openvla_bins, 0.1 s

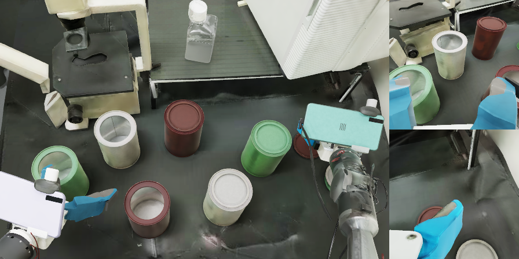R 329 2 922, 13 -37 92, 97 25 -4, 93. L -239 117 753, 25 -41 88, 94 33 -11, 94. Camera 923, 7 -48 -88

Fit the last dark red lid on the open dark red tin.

128 133 139 129 128 128 255 128 127 128 128 128 128 255
